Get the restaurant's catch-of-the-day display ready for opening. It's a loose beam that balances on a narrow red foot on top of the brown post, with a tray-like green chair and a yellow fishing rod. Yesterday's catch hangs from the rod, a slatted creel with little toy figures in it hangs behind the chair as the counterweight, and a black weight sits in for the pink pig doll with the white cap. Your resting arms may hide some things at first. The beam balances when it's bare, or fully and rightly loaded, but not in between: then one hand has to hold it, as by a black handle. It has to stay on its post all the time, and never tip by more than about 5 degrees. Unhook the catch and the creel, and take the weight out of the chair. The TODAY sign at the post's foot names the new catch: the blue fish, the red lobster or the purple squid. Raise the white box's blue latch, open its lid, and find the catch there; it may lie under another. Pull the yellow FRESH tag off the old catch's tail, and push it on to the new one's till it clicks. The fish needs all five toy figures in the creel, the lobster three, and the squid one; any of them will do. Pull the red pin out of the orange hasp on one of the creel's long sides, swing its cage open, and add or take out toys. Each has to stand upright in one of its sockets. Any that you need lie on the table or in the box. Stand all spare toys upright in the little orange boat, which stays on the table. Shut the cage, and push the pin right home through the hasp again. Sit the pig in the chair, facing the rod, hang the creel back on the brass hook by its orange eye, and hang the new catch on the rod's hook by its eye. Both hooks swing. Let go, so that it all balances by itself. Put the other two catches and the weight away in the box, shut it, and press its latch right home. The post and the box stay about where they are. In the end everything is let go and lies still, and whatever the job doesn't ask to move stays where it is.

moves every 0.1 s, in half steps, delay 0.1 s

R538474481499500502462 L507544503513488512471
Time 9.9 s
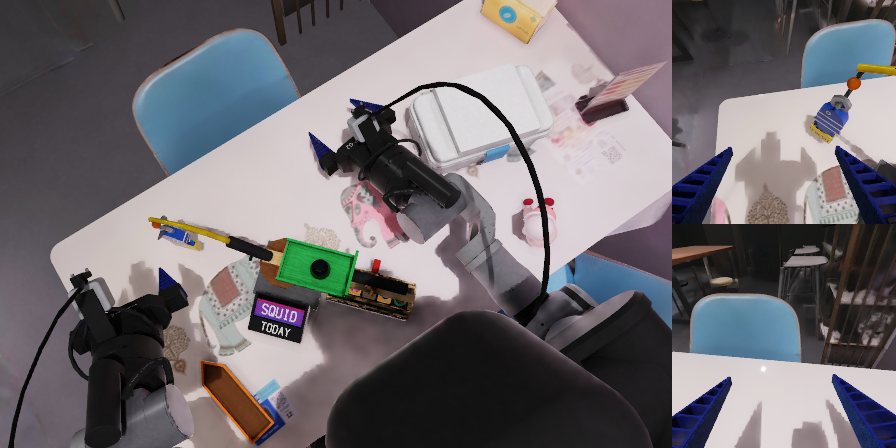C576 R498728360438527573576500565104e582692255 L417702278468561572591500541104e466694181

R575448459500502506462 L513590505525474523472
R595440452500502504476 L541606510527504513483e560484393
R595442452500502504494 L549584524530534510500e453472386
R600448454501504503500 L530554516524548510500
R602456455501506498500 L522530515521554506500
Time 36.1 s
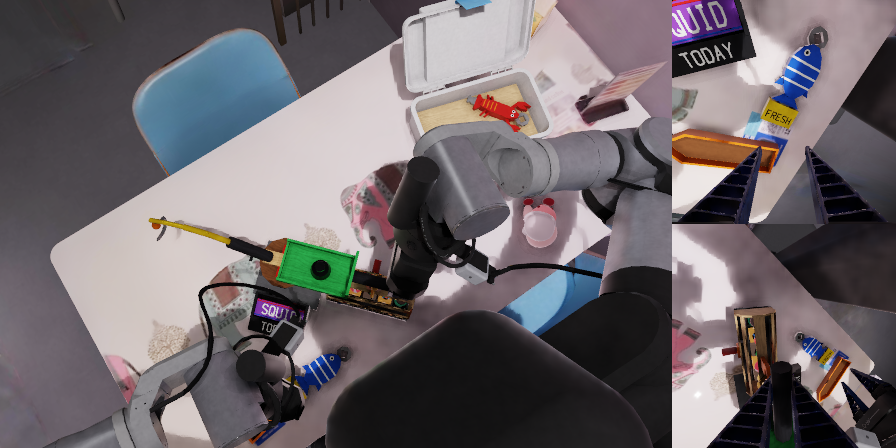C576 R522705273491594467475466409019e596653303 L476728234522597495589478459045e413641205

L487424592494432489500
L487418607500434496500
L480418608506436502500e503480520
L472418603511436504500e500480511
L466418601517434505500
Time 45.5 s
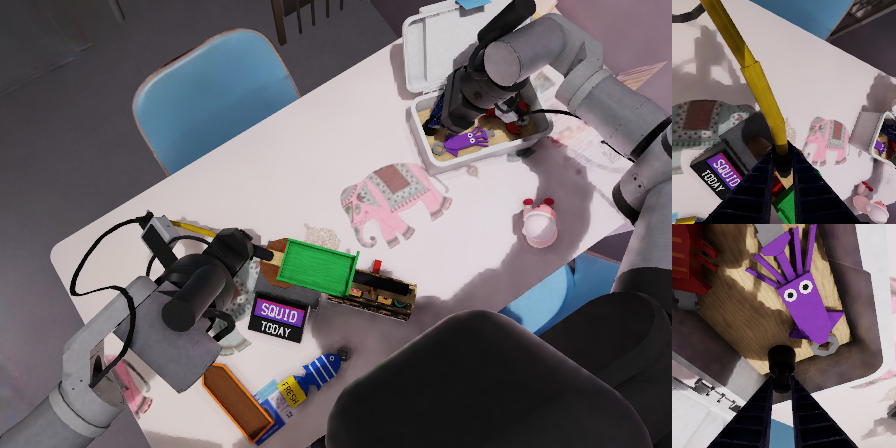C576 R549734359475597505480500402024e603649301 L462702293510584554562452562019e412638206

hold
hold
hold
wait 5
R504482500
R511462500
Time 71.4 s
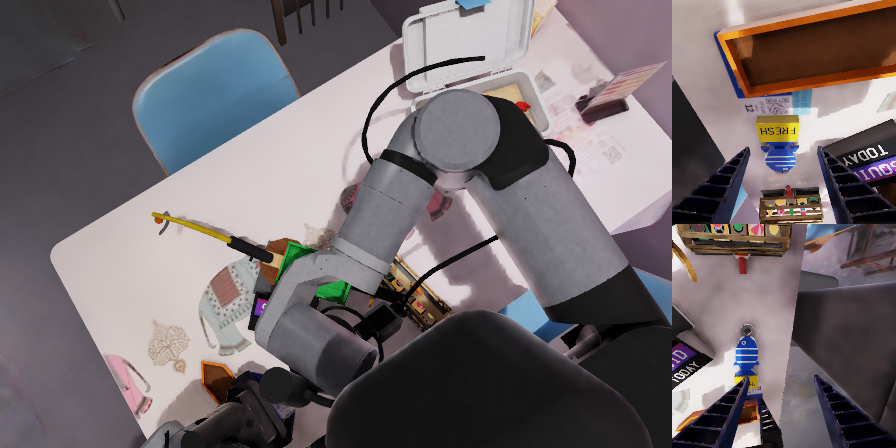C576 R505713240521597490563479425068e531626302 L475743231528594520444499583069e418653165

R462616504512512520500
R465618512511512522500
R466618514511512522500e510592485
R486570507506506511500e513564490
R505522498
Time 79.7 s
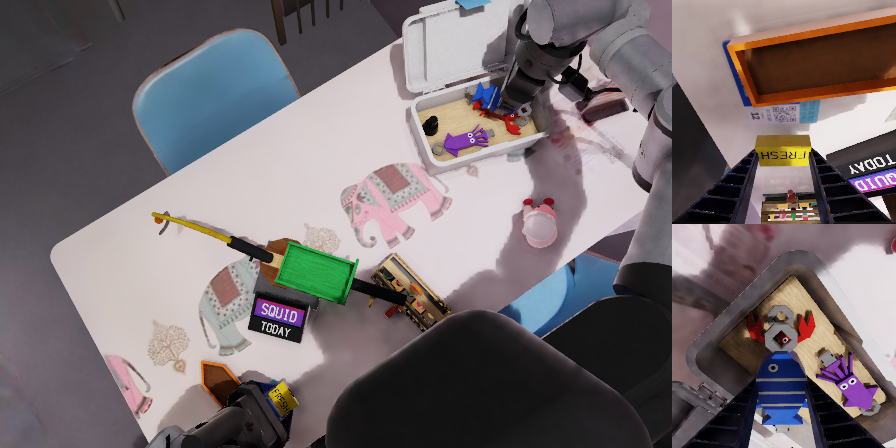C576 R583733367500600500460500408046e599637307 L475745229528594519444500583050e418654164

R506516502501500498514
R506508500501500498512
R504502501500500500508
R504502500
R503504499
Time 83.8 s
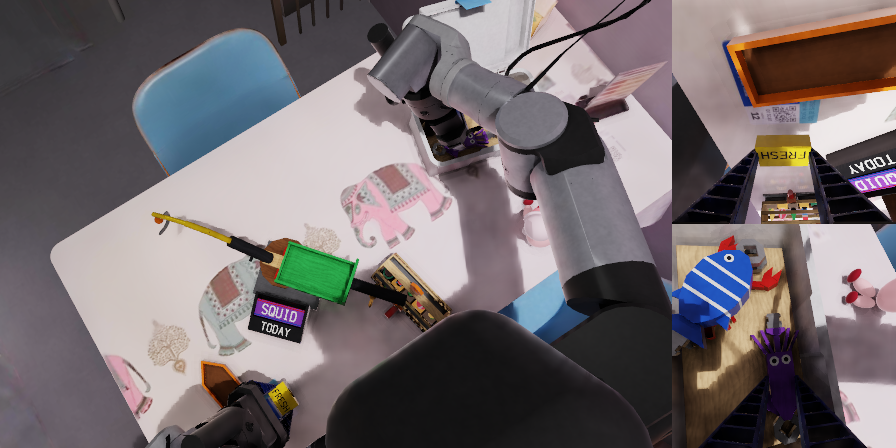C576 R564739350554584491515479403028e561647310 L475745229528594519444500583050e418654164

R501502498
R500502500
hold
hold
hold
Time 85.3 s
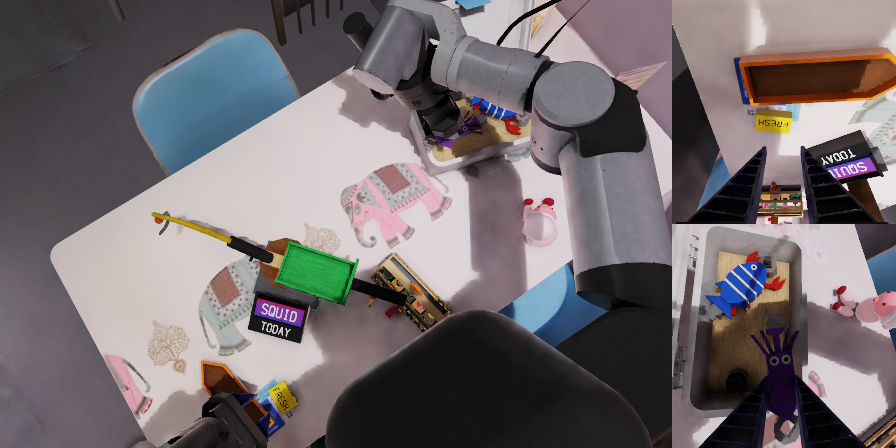C576 R559721348555584496530476408028e567636313 L466737228525594521435500576036e415642160

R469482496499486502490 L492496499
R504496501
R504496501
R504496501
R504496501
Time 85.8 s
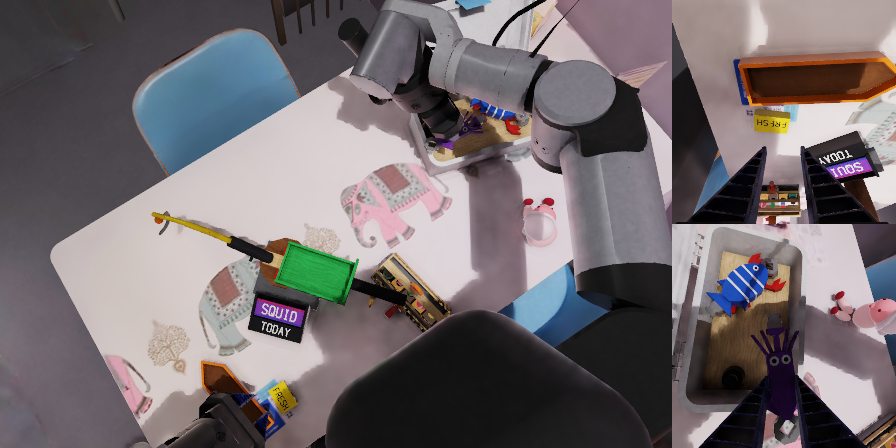C576 R556720347555584498535475410028e567635314 L465736228524595522434500575036e415641160

R502496501
hold
hold
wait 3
L526540500501520498534
L550580499501540496534
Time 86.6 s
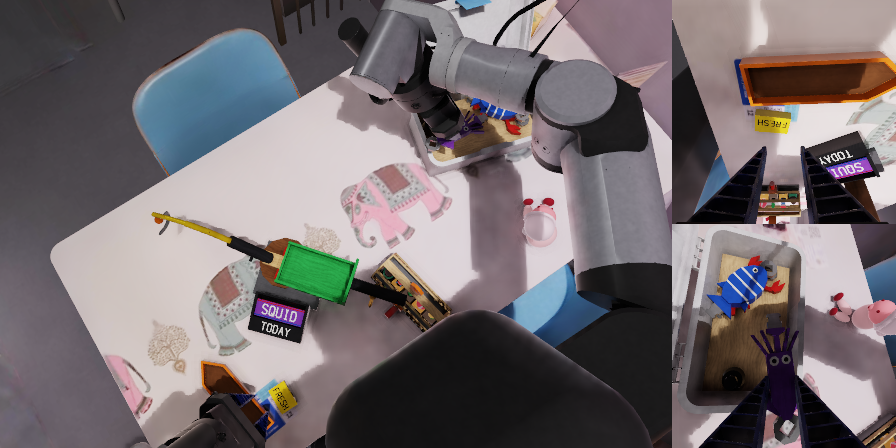C576 R557719347555583498535475410028e567635314 L467738228526594521437500577042e415642161

L529558497501524498522
L501518498
L494502500
L494502498
L496502499
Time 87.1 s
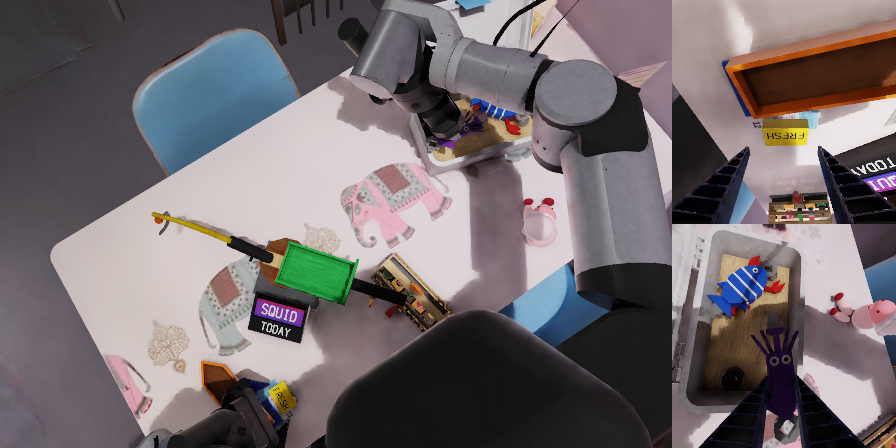C576 R557719347555583498535475410028e567635314 L472746227530594518448500585069e417651164

L496502499
L496502499
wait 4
L503516503
L507530505499500502500
L509536506
L509536506497502501500
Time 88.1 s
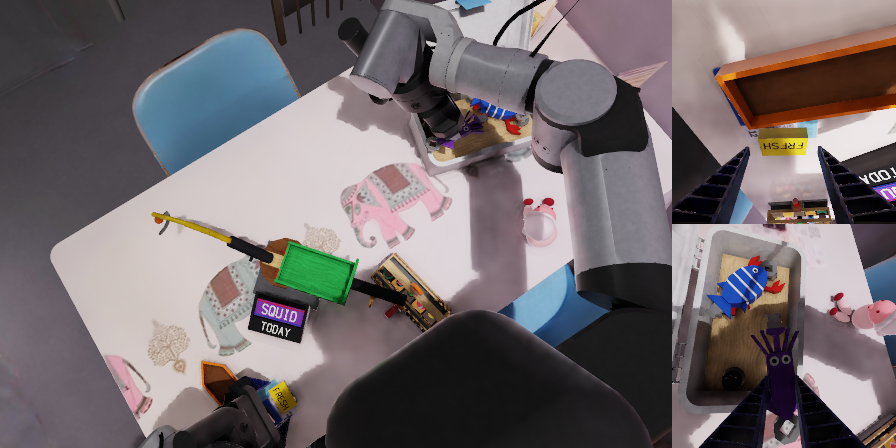C576 R557719347555583498535475410028e567635314 L472750228529594518448499586069e418654164

L505522504498502499466
L500504504500500500466
L500500500500500500479
L500500500500500500486
L498500499500500500486
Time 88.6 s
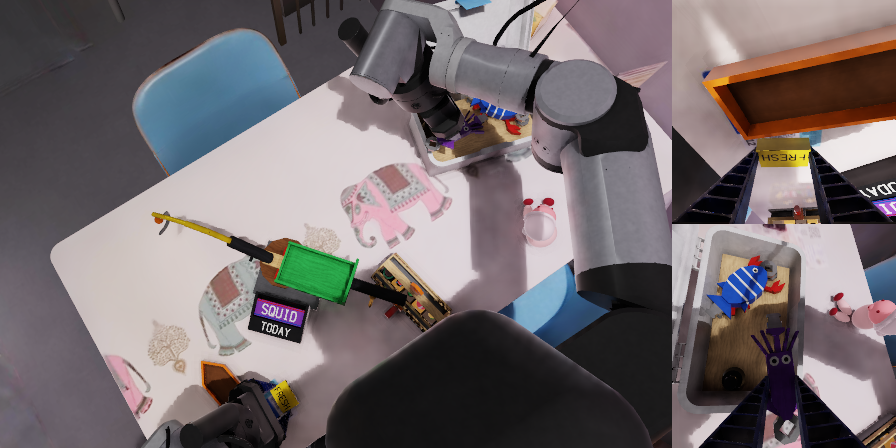C576 R557719347555583498535475410028e567635314 L473753228529594517449500586050e419657165

L502500501500500500486
hold
R463468485494468500490 L502480501
R426436470489438500490 L502458501
R403430457486426503490 L497446503503498499490
R412436452486426503490 L492446503
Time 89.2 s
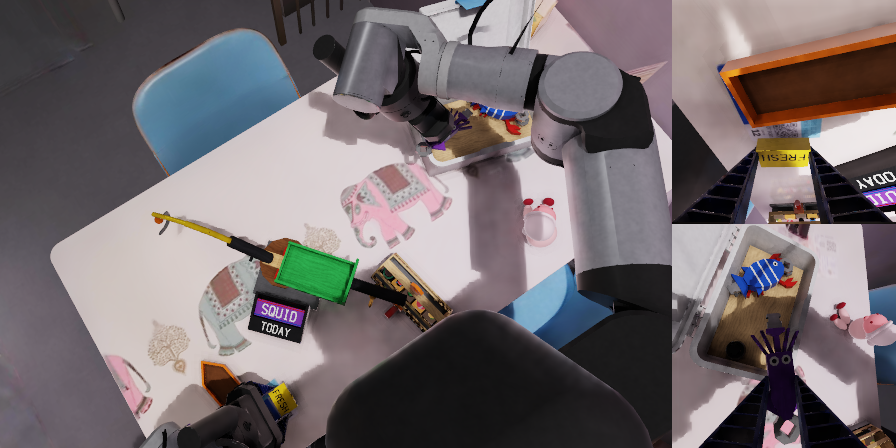C576 R547711343554583509558470424028e566630314 L473748228528594517448501586050e418653164

R413442442487426506490e483438500 L479452498502490501490
R414442435486426507490e482434497 L465456495502482501490
R419446433486426507490 L461460491501480498490
R416452425484428509490 L459462490501480498490
R415456416483428510490 L458462492502480501490
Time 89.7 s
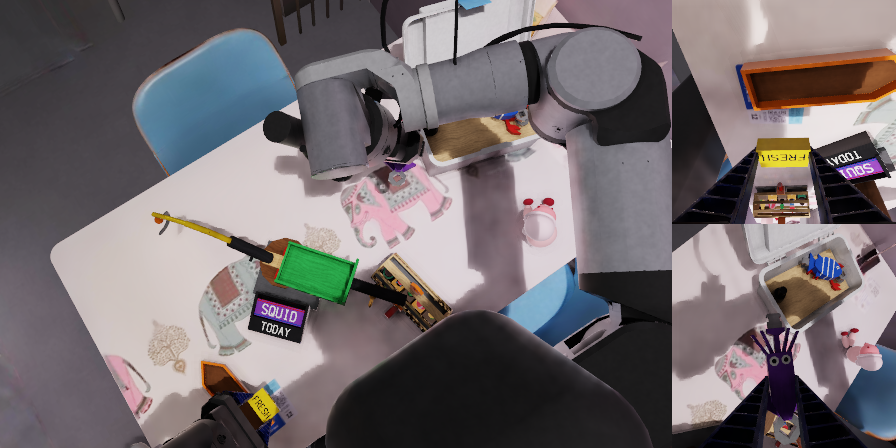C576 R526696328536588529593468481028e561618313 L465737226526594521437500578050e415638160

R413460411484426513490e475448488 L459462490500480500490
R414466408484426513490e472448484 L459462490501480498490
R417468406487428510490 L456462491502480501490
R415476401487428512490 L459464490500480500490
R413480400486426514490 L461464489501480498490
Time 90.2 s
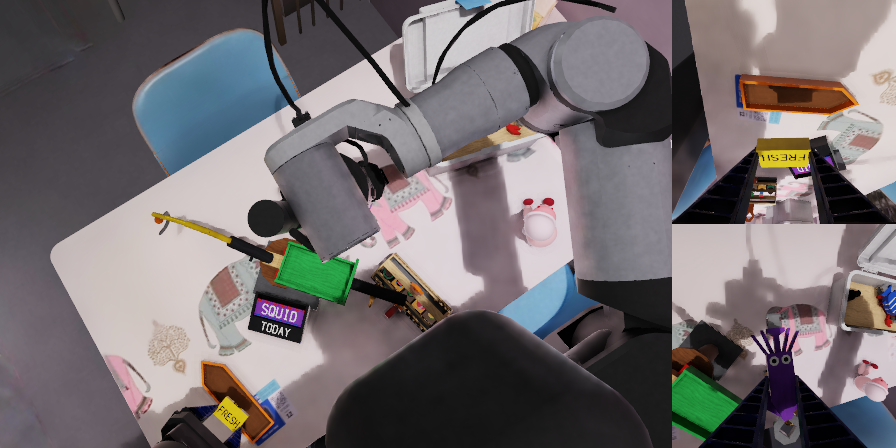C576 R504687305506595531586479547028e555609311 L453727223522594526423500564050e415619157

R415490401487428512490 L476478495502488501490
R415498399488428513490 L494494498
R418508405490428513490 L506498500
R422518409490428513490 L504498501
R432532412490428513490 L504498501
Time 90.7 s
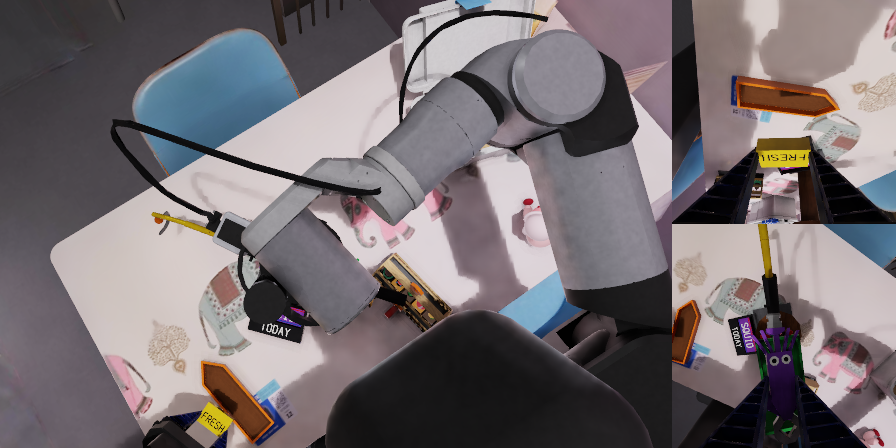C576 R482686281479596516538493592028e545611308 L448724222519594528419499559050e416610158

R437542415492428514490 L504498501
R450556420495428513490
R459568425497430514490
R473580433499432514490
R481590434500430515490
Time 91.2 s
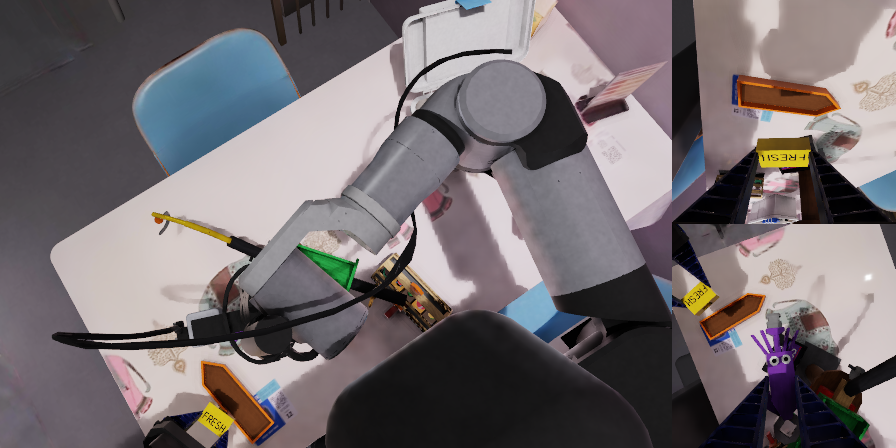C576 R468699261463592493472496596028e539622307 L449724222520594528419500559050e416610158

R497602438504430517490e508586497
R504610441505432519490e513590494
R499580439500456511490
R486544443500478504490
R482516465500490504490
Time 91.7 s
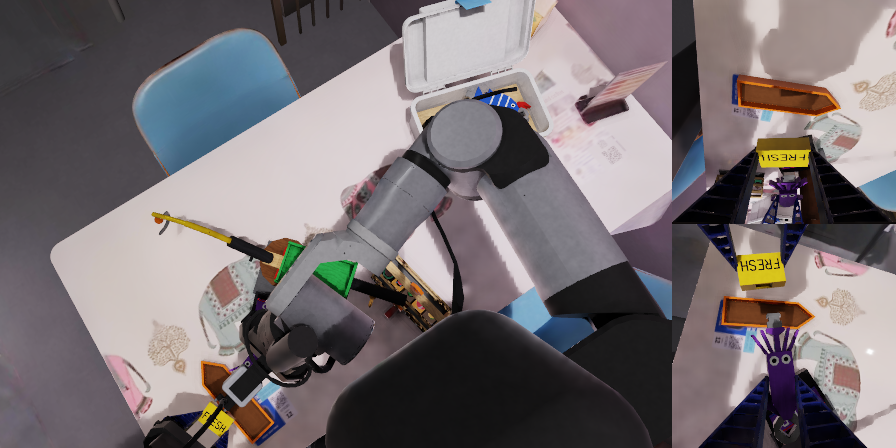C576 R465721247459588475428485568028e539639305 L449724222520594528419500559050e416610158

R496506488
hold
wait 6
R498498499499500497490 L503500503
R496496499500498496490 L507500509
R494494500 L510500513
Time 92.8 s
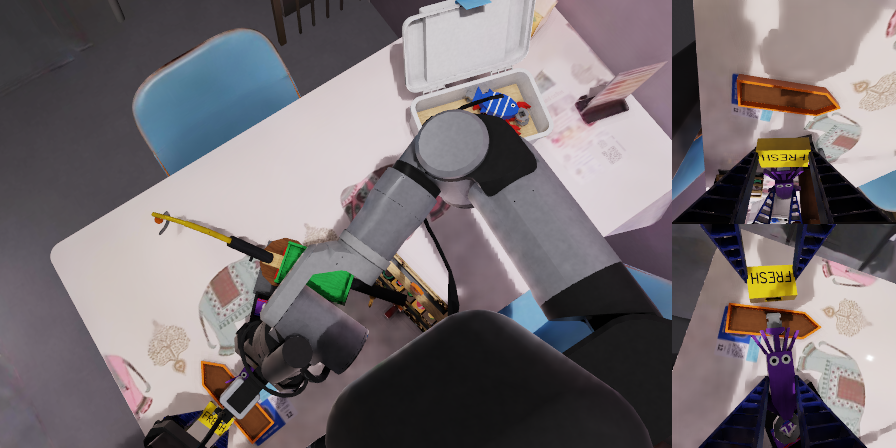C576 R464723244460588474426486566028e536641303 L449724223520594528419500558050e416610158

L510500513
L508500512
L508500512
L508500512
L510500513
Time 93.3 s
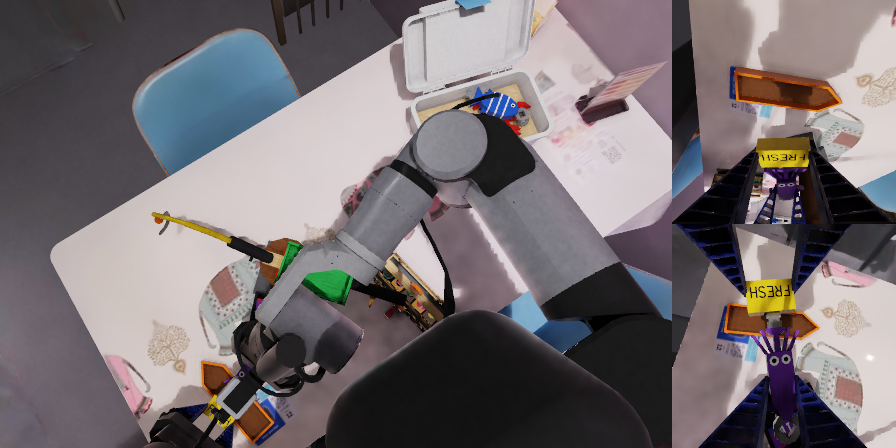C576 R464722244460588474426486565028e535640303 L451724225519594527419500558050e415614158

R500500496 L511498515
R500498496 L512496518
R498498495 L515494521
R499496493 L517494522
R497496490 L516492519506502496490
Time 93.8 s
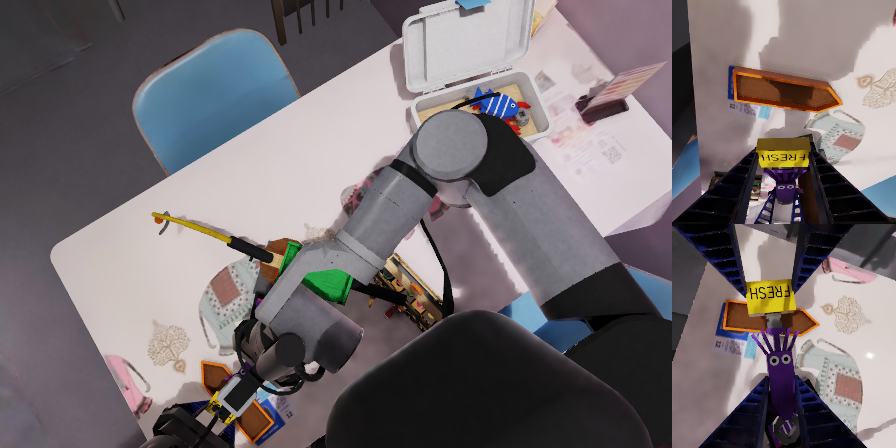C576 R464723245461589475426486565028e535640303 L451725226518595525418500558050e415618158

R498496488 L515492517506502496490
R501500498 L505498504
L503500503
L503498503
L503498503
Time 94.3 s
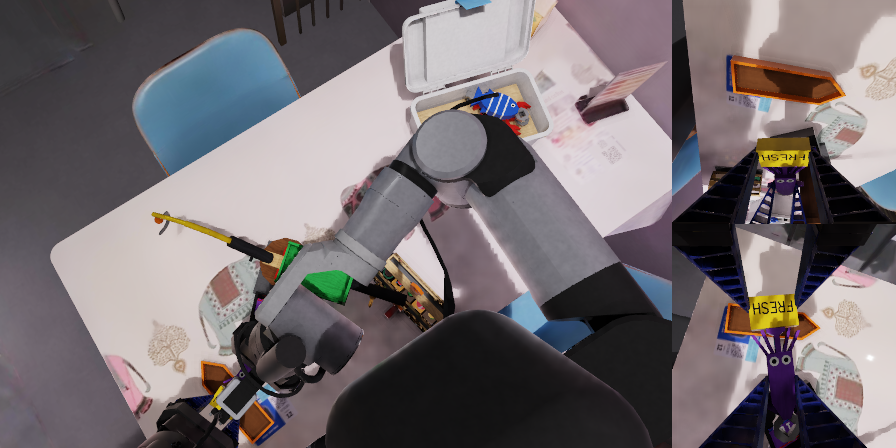C576 R464722244460588474425486565028e535640303 L453724228520594528419500558050e415619158

L503498503
L503498503
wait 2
R501500498500500500518
R501500498500500500518
R500500500501500498513
L495504496
R500502506 L495504496
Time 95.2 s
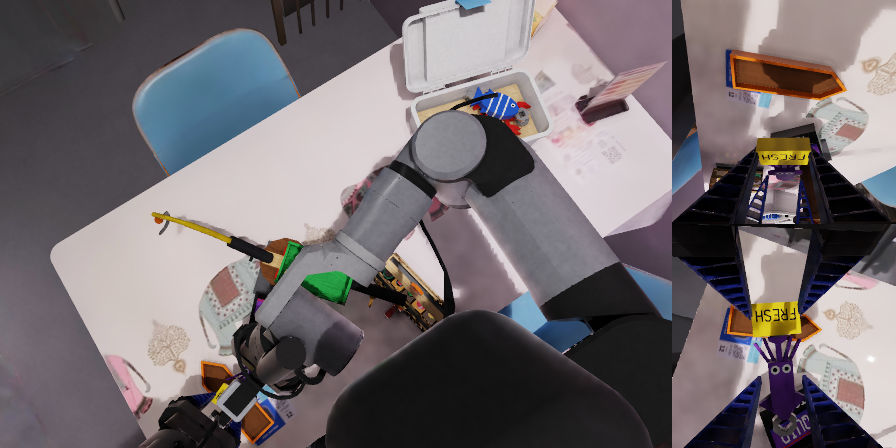C576 R464722243461588473425486565044e535640303 L454723229521594529419500559050e414620158

R500502504 L495504496
L497502497
hold
hold
hold
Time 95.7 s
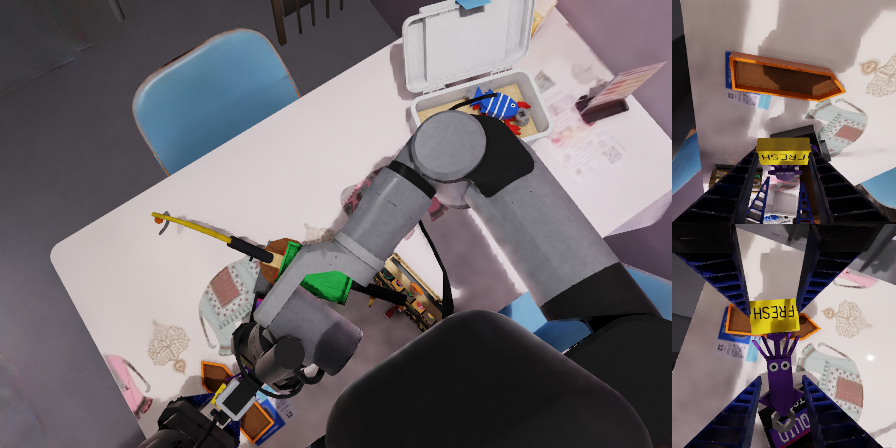C576 R463722243461588474425486565044e535639303 L454723229520594528419500559050e414620158

hold
R509482506 L452522513503478499490
R515464510 L404542530505454498490
R516454513 L380552536507446499490
R517454511 L384550537508446497490
R495432535487512527540 L382550537508446497490
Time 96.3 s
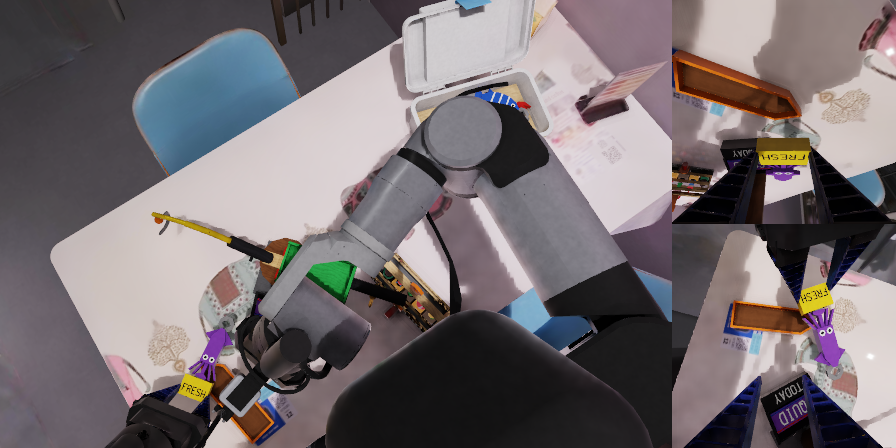C576 R467716246461588474425487565044e540636306 L435732235512592537405500531050e415625157

R471410557474524554540 L382548537509446499490
R487408566467528560530 L413554528506460500490
R501410556467526560511 L445560519504476500490
R525418557465526559500e684568477 L475552509503488499490
R543420554464526559500e686570445 L489540506e513548499
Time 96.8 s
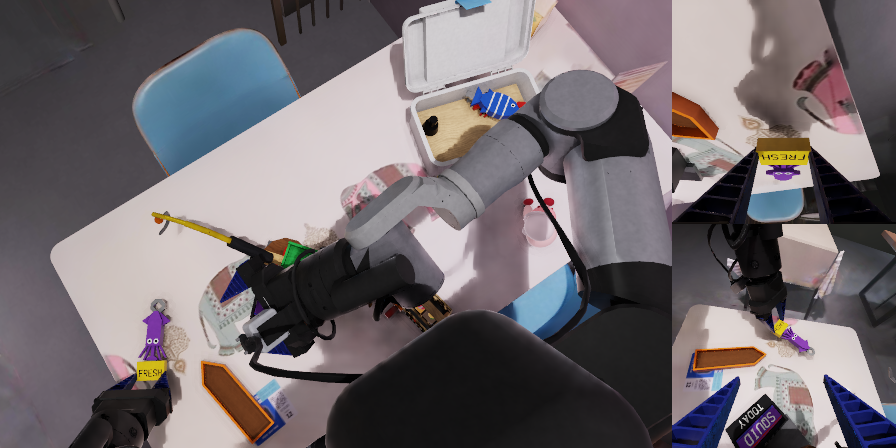C576 R463693261420552470451473583087e575641311 L414746241499590543400500497050e416640157

R575434554461526553500 L500530506e512538498
R597442549461522553500 L499524502
R617466542463520543500 L499512502500500500519
R628488536465518533500 L499502504500500500519
R632508525468516522500 L500498504502500501514
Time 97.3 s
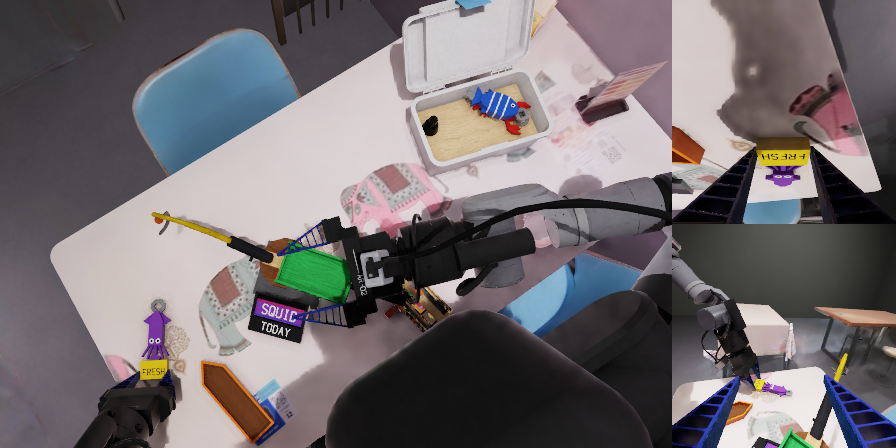C576 R485676273402499479479487597087e616651290 L413752241498590543400500496060e418647157

R631522516471514512500
R628540504473514502500
R624554496473516493500 L503498503
R615572488474520483500 L501498503
R604584481477524476500
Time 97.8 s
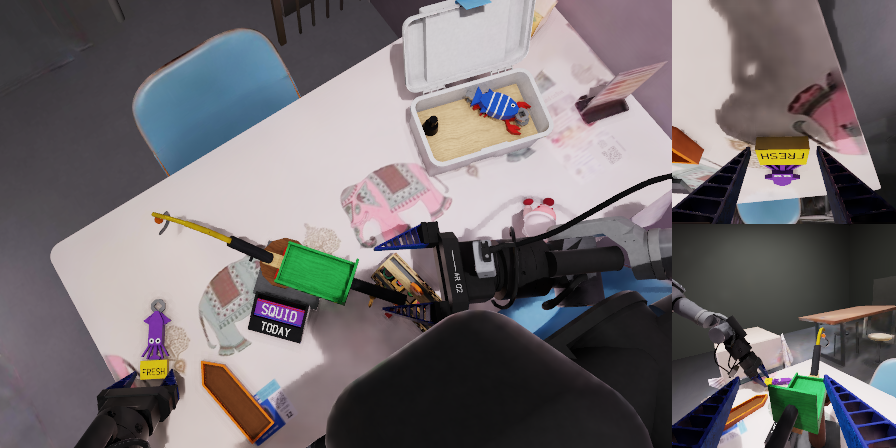C576 R517684275401489495494511599087e632639274 L413752242498590544400500496067e418647157

R592596474480530470500
R581606470482536465500
R567614467484542459500
R559616465488544459500
R550614466492550460500
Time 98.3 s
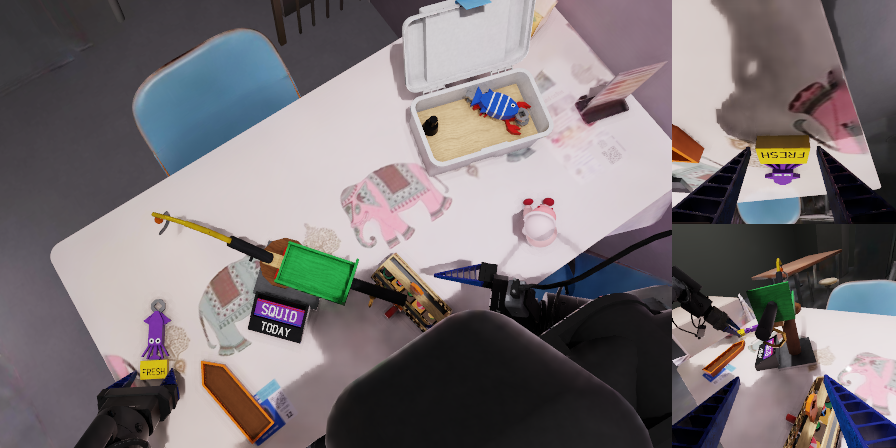C576 R538712269406521526531521593087e636636255 L413752242498590544400500496067e418647157

R547620469497552458500e483542301
R542622470501554460500e441548276
R545624473506558459500
R529574481501536475500
R512522492497510492500
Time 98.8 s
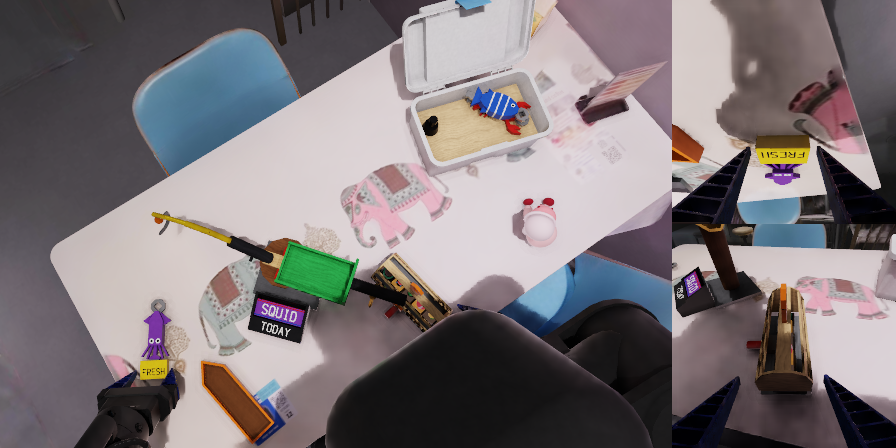C576 R548741261439548563573502569087e627647211 L413752242498590544400500496067e418647157

R507500505
hold
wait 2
R491508512 L501482492
R478518522 L500464483
R473522530 L502456479
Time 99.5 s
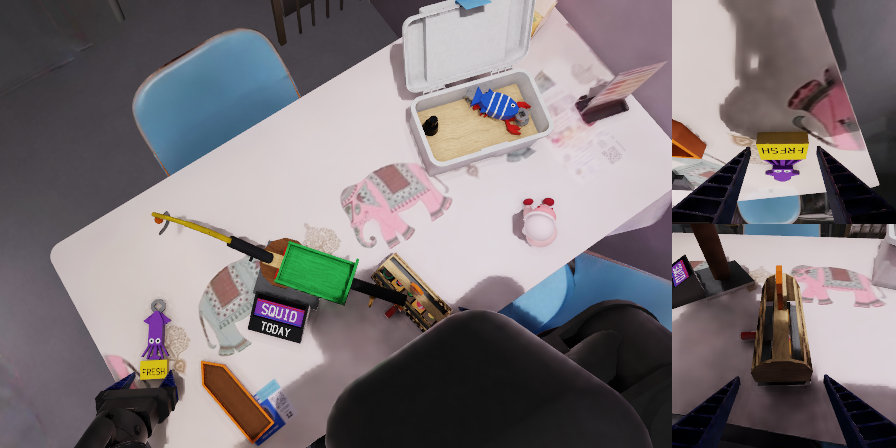C576 R548744262442550564574501567087e623649207 L413750241498590544400500496067e418645156

R473524530502502501500 L504458480
R484516517503502499464e477522487 L549464507503514497467
R495506507501502498464e487506488 L594472533508530497467
R503502499498500499477 L620484539509534495480
R503502499500500500488 L621494536507532494500e513550501
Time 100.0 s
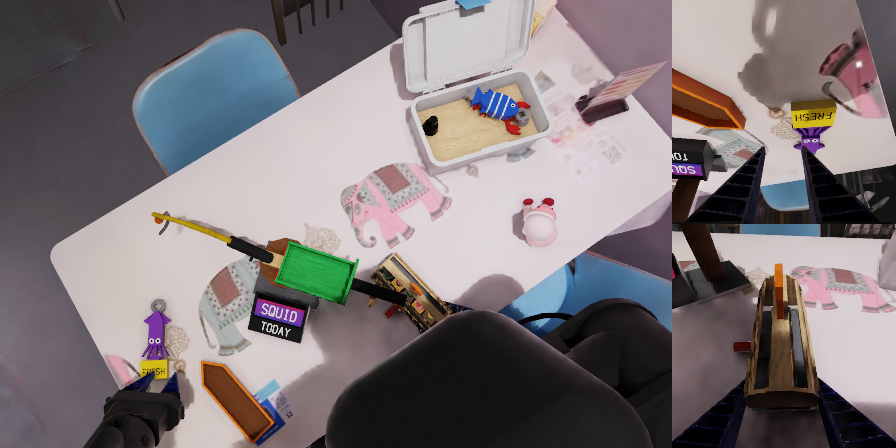C576 R544747267442550565575500566064e619654205 L425741242505588547400501510037e417639155

R501502498500500500487 L624502528507530492500e517558500
R498502499500500500487 L622504523508528490500
L623504515506528490500
L623498515508528490500
L624494513509526493500e532564502
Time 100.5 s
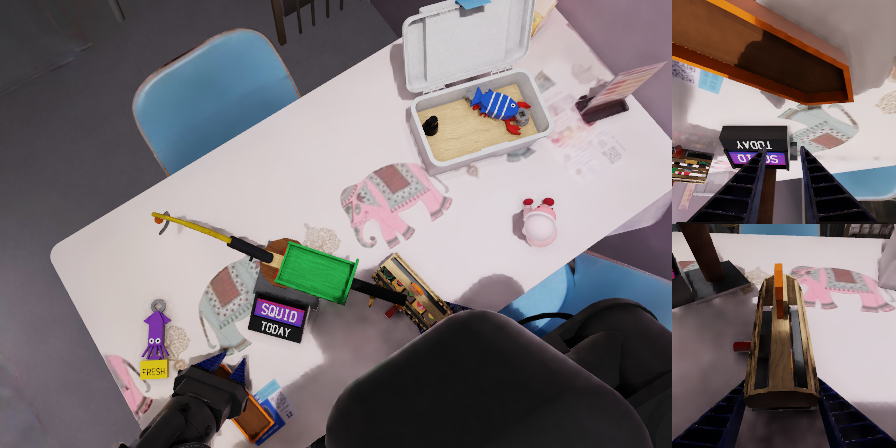C576 R544747267443550565575500566064e619654205 L456741248524584549407505537036e421652156

L625492511509526495500e540572501
L623492515508524497500
Re495498491 L624494519506524500500
Re493498491 L623498526504524501500
R503502499 L621502531504522501500
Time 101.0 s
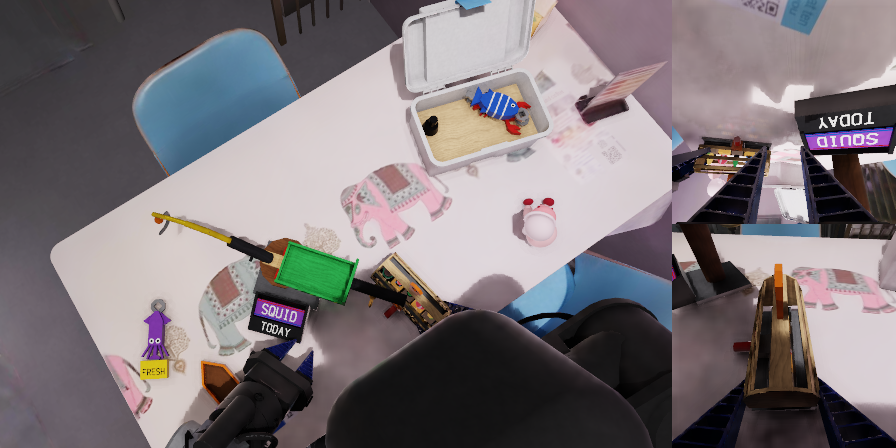C576 R543747267442549565575500567064e619655205 L488740253536580547418503557036e431670160

R503502497 L618512534501522503500e573582559
L615522535499522504500e582578565
L612528538499520504500
L612532538498520506500
L565522522499512504500
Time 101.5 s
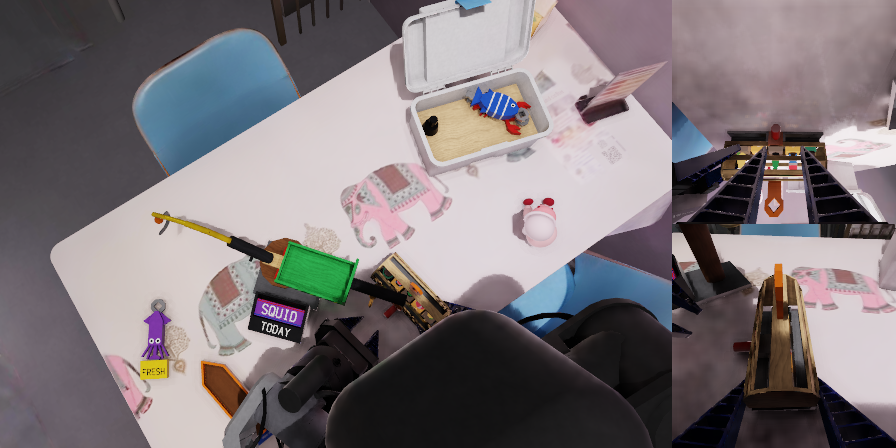C576 R544747267442550565575500566064e618655204 L518744262542581541430500572036e448688176

L517508505
L496506499
hold
hold
L506516507
L512530513
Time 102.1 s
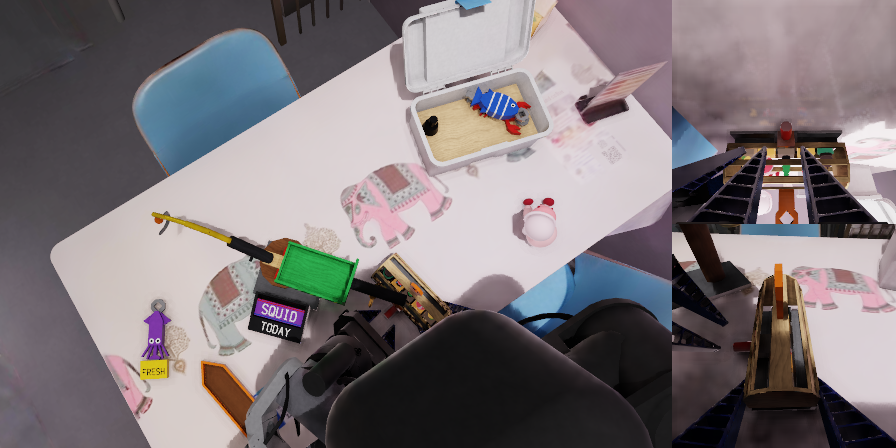C576 R544747267442550565575500566064e618654204 L523746264543582539433500574036e453690182

L517536517497502501500
L515536517
L509520510500500500464
L502508501500500500464
L503500499500500500478
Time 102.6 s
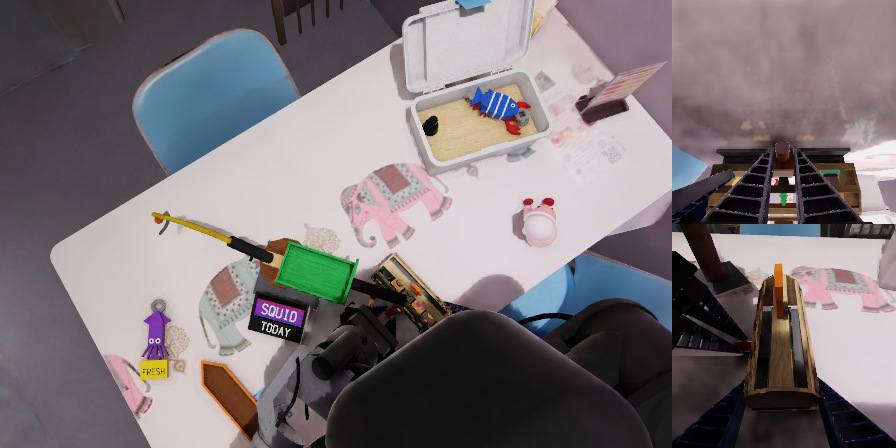C576 R544747267442550565575500566064e618654204 L526753268543582538433500575017e456692185

L503502499498500499488
L501502498498500499488
L501500498500500500488
hold
hold
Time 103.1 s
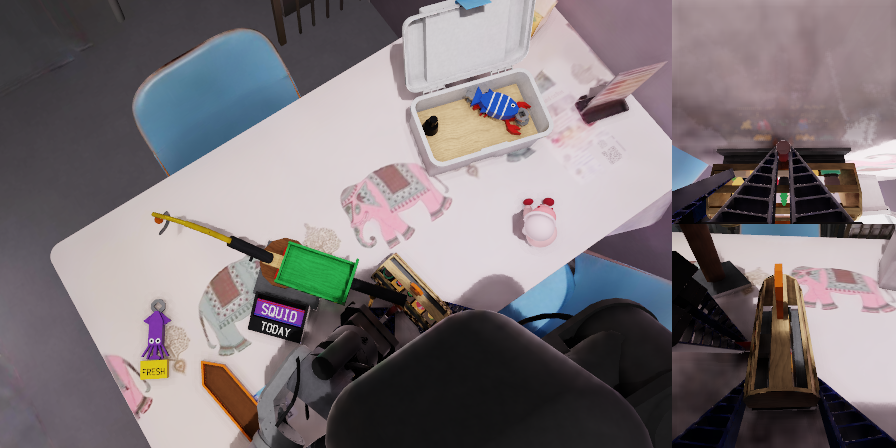C576 R544747267442550565575500566064e618654204 L526753268543582538434500575012e456692185

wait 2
L494500493
L489500489
L486500488
L486500488
L486500488
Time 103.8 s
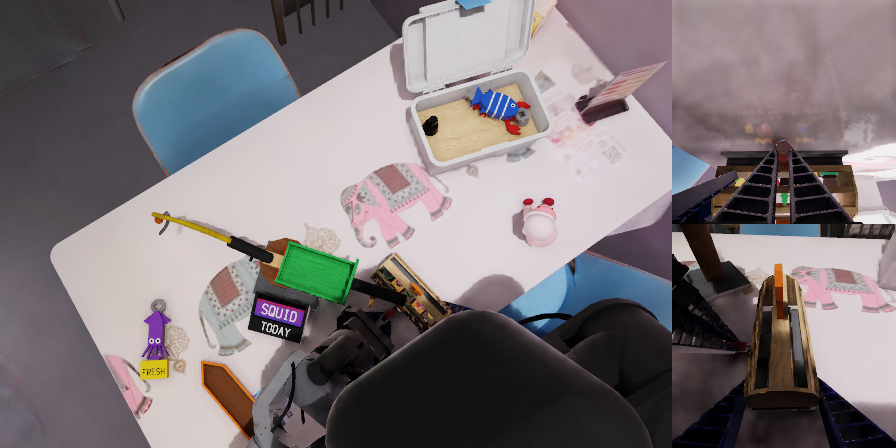C576 R544747267442550565575500566064e618654204 L524753266543582538433500575012e454691183

L486498488
L481492482
L476486480
L455474456494496498490
L434462433491494496490
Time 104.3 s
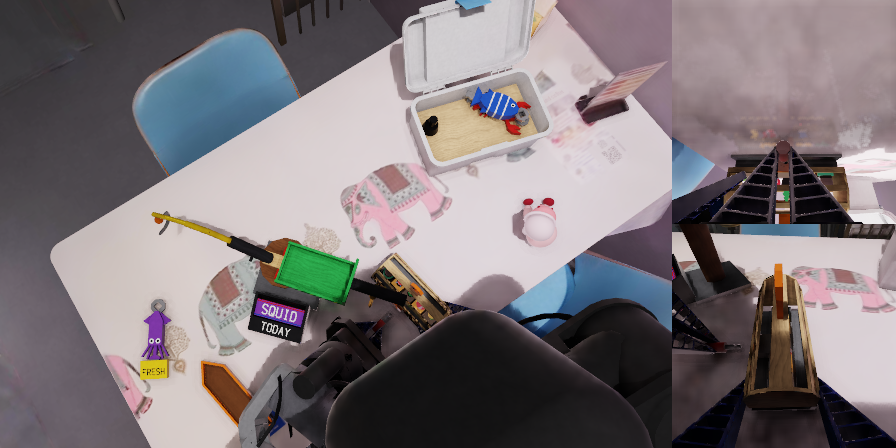C576 R544747267442550565575500566064e618654204 L518751260543582537433501574012e449688177

L425464423493492501490e463456410
L426470421496488505490e480452399
L428490417500480504490
L427506419505474504490
L438524419507476499490
